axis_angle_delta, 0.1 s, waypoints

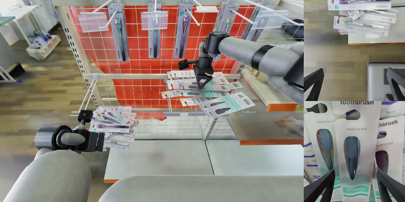R 616 -162 850, -8 0 -100, 99 -7 -8, 59. L 360 309 755, 44 8 -89, 0 -100 -9, 89. Base. Camera 64 59 1296, 70 0 -72, 0 -100 0

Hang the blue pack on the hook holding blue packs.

right position: 0.4 0.1 -0.3; rotation: -0.14 0.98 -0.14 1.6; gripper: 6.1
left position: 0.0 0.0 0.0; rotation: -0.91 0.07 0.40 0.5
base: -0.1 0.0 0.0
